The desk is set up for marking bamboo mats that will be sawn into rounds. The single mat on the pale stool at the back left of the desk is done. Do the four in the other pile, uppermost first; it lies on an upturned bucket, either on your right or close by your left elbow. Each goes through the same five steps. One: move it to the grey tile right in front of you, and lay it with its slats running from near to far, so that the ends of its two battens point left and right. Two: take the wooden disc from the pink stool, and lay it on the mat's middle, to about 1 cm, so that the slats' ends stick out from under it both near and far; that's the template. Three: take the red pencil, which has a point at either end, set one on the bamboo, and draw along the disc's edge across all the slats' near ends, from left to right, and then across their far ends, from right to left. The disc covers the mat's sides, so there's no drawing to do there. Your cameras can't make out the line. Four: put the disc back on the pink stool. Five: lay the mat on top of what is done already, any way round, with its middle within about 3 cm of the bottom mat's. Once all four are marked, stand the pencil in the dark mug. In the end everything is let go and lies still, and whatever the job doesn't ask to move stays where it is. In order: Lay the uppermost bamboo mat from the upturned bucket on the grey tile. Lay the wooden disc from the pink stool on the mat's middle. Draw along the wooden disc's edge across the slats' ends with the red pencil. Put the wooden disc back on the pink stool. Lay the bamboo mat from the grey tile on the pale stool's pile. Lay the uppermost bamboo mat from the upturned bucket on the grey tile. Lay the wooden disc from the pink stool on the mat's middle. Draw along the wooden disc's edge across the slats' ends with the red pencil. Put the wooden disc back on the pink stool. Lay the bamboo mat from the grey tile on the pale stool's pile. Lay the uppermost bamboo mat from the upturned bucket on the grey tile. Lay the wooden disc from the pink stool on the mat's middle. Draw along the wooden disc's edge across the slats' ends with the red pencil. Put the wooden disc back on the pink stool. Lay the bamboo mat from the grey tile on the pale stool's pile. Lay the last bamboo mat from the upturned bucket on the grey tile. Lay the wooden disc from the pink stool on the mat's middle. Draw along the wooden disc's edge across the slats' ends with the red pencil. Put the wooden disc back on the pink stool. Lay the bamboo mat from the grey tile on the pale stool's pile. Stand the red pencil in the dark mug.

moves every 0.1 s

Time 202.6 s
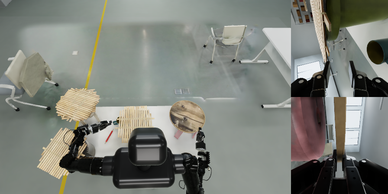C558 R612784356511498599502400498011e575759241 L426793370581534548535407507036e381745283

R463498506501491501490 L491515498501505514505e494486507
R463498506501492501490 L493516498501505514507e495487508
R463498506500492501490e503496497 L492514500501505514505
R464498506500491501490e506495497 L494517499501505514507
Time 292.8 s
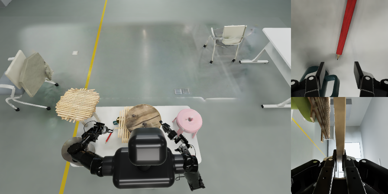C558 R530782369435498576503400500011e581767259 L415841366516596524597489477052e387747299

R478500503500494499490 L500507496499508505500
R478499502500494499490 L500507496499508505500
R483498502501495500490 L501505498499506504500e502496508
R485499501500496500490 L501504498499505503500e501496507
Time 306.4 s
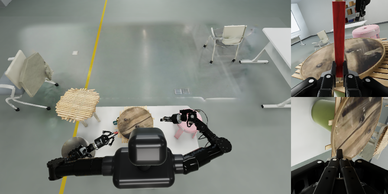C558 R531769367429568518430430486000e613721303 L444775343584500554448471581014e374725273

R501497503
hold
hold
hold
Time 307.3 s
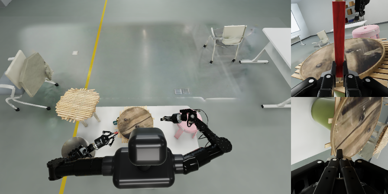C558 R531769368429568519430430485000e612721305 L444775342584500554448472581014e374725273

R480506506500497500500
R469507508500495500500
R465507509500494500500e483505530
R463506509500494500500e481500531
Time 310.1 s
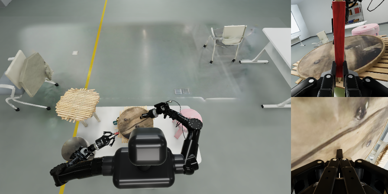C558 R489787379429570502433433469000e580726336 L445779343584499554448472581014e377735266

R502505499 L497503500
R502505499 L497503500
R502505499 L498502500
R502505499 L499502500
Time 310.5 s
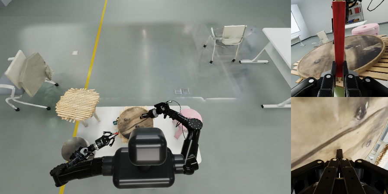C558 R489787379429570502433433469000e580726336 L444779343584500554448472581014e377735266

R502505499 L499502500
R502505499 L499502500
R502505499 L499502500
R502505499 L499502500
R502505499 L499502500
R502505499 L499502500
R502505499 L499502500
R502505499 L499502500
R502505499 L504501492499501501490
R502505499 L510501485498503501490
R502505499 L515501480498505501490
R502505499 L516500481498505501490
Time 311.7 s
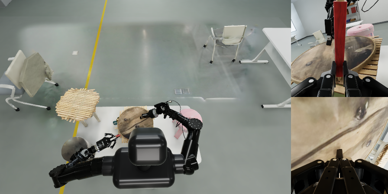C558 R489787379429570502433433469000e580726336 L448779338586501551451472583014e377734265

R502505499 L517500482498505500490
R502505499e499494502 L517500483498505500490
R502505499e499492502 L519501484498505500490
R504504499 L520501485498505500490
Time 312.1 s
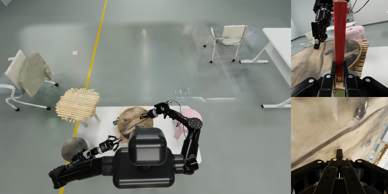C558 R489787379428570502433432469000e580724336 L456779331590502544458474587014e377734263

R504504499 L522500486498505500490
R503505499 L522500487499505500490
R503505499 L523500489499505500490
R503505499 L523500491499505500490
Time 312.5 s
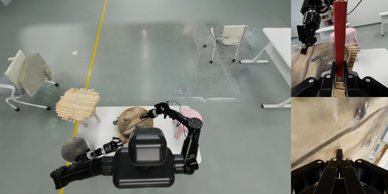C558 R489787379428570502433432469000e580724336 L464779327592503539463476590014e378736263

R503505499 L524500493500506501490
R503504499 L524500494500506501490
R503504499e498493502 L524500496500505501490
R503505499e498492502 L525500496500504501490
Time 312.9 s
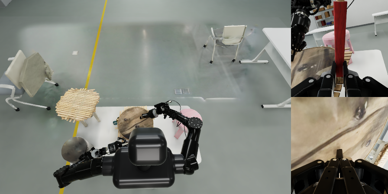C558 R489787379428570502433432469000e580723336 L473779325594504533469476592014e379741264

R503504499 L525500498500504501490
R503504499 L525500500500504501490
R503505499 L524500502500504502490
R503505499 L524500503500503502490e506514515
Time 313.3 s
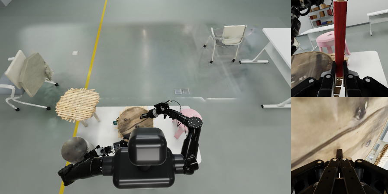C558 R489787379429570502433432469000e579722337 L483779325596506528474476594014e382747267

R503504499 L524500505501503502490
R503504499 L523500507501503503490
R503505499 L523500508501502503490
R503505499 L523500508
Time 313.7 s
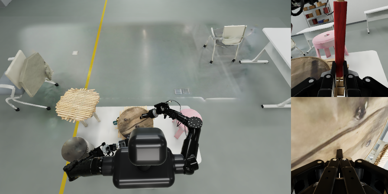C558 R489787379429570502433432469000e579722337 L493779328596509525478475594014e385753273

R503504499 L522500510500501503490
R503504499e498494502 L521500512500500503490
R503505499e498494502 L521500513500500503490
R503504499 L520500514500499503490
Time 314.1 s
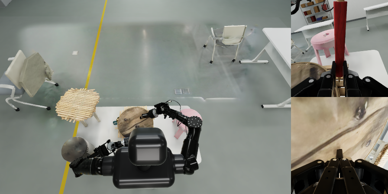C558 R489787379428570502433432469000e579720337 L502779332596513524479475595014e391760280

R503504499 L519500516500499504490
R503505499 L519500516500498504490e514509520
R503505499 L518500518500498503490
R503504499 L516500519500498503490
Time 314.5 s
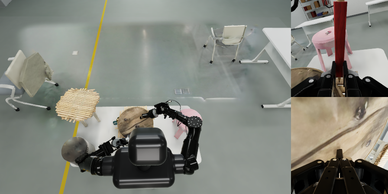C558 R489787379429570502433432469000e579720337 L509779338595517526478474594014e397764287

R503504499 L515500521500497503490
R503505499 L515500521499496503490
R501494499 L514498520499496503490
R500483499 L513496519499496503490
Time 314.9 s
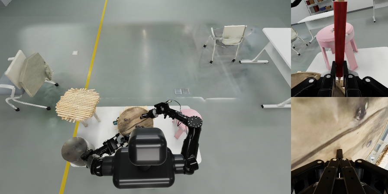C558 R489787379429571502432433470000e579720337 L514779345593521530475474593014e402766293

R509477497500501500500 L506487515499497501490
R520478495501503502500 L500478510
R530484494501506501500 L499480504
R532486494500506501500e530484482 L500490501
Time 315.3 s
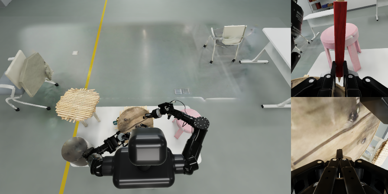C558 R497780375429571505431433472000e588714333 L515775349592523533473475593014e404766296

R533488493500506502500e529486480 L500495501
R533487495501506502500 L500495501
R533487494501506501500 L500495501
R533489493500506501500 L500497500
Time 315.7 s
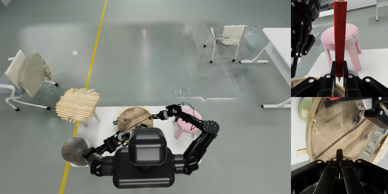C558 R510775373429569510431432477000e599709324 L515774349592523533473475593014e405766297

R533489492500506501500 L500497511499498501490
R533489492500506502500 L499498521497495502490
R533488492501506502500 L499497528497494502490
R533489492501506501500 L500497531497493502490
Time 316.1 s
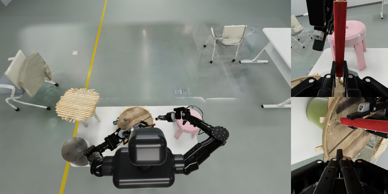C558 R521772370428568515430431481000e607706315 L514774356589526536469478592014e406766299

R529489493500505501500 L500496533497493502490
R526491494500505501500 L500496533496493501490
R515494497500503501500 L500497533496492501490e509492521
R505497499 L501498533496492501490e509490522
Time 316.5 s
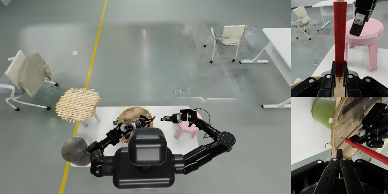C558 R531769367429568519430430486000e612703306 L514773371584531545458483589014e411765307

L501498533496493502490
L501498531496493501490
L502497519498495500490
L502498516498496500490e503491513
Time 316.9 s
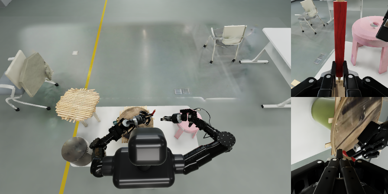C558 R531769368429567519430430486000e612703306 L514773381579535550451487586014e415763313

L501500517497495500490e501487515
L499499519498495501490
L500499515499497501490
L501499508
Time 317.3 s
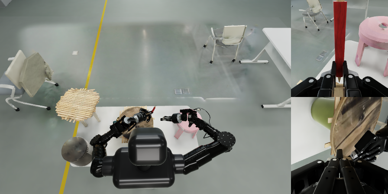C558 R531768368428567519430430486000e612703306 L513773387576537553447489584014e416759317

L500501506499498500490e497490509
L500504506e495488509
L497503510
L498503509500498500490
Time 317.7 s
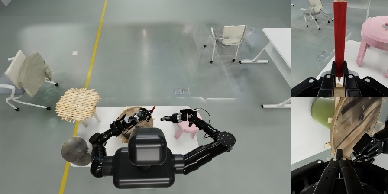C558 R531768368428567519430430486000e612703306 L513774389576537554445490583014e415756319

L499504507499498500490
L500504505e498491507
L500502503e497490507
L497500504
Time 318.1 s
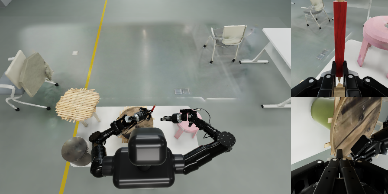C558 R531768368428567519430430486000e612703306 L513775390575537555444491583014e415754321

L499500502
hold
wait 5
R491503495
R481506489
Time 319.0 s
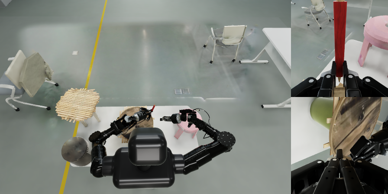C558 R530768367428567520430430486000e612703306 L513775391575538555444491582014e415754321

R473509484500500499500
R470510483 Le497492505
R468510482499500499500 Le496490506
R468510483 L497498503
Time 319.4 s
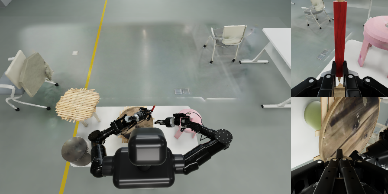C558 R517772361430568521429431487000e609705311 L513775391575537555444491582014e414752322

R467510484499500498500
R466511485
R465510486 L500503500
R465510488499499499500 L500504500e497492505
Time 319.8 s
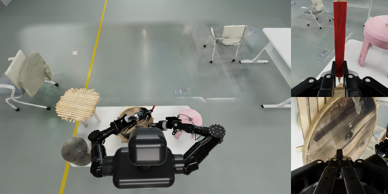C558 R506775357431569522428432488000e604708319 L513775391575538555444491582014e414752323

R465511489 L500504500499499500490e497491505
R465510490499499499500 L499502502
R477507493
R482509494 L500502500
